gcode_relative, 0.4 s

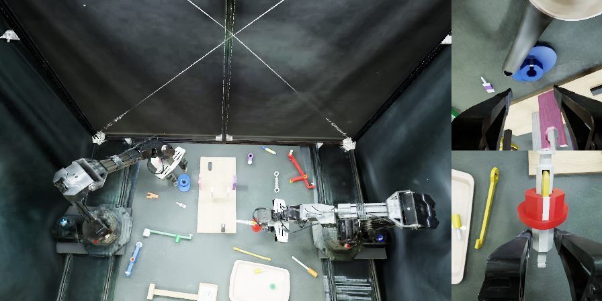R 14 -163 112, -1 49 -87, 100 0 -1, 22. L 219 182 70, -15 -22 -96, 84 -54 -1, 48. Camera -218 11 1249, 43 -1 -90, 2 -100 2

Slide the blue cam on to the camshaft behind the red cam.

T1 G91 G1 X0.0 Y0.0 Z0.0 A0.0 B0.0 C0.0 S0.0
T2 G91 G1 X-1.8 Y-3.5 Z0.2 A4.9 B-1.5 C15.0 S49.1
